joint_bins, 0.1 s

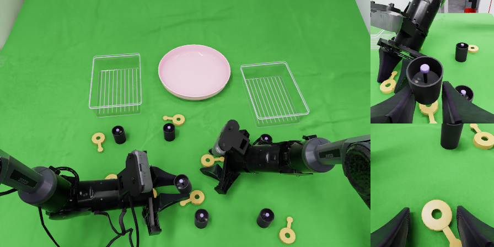R joints 17 126 -57 -76 -38 32, 379 -59 11, 28 71 -64, 93 -36 0, 50. L joints -25 117 -33 50 -65 -6, 273 -2 91, 29 -91 -30, -96 -28 -7, 27. Camera 9 -25 688, 57 4 -82, 6 -100 0

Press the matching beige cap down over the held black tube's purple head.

128 128 128 127 128 129 45 128 128 128 128 128 128 34
